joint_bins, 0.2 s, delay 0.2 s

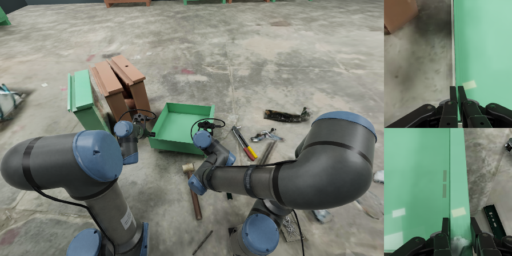R joints -42 -88 -139 -25 57 55, 484 -177 127, 57 -17 -80, -25 -97 4, 26. L joints -85 -103 -130 -2 77 14, 577 158 117, 57 -17 -80, -25 -97 3, 4. Camera -121 -63 912, 68 -4 -74, -7 -100 -1

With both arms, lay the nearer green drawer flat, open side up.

128 127 127 130 127 129 0 130 127 126 132 125 129 0
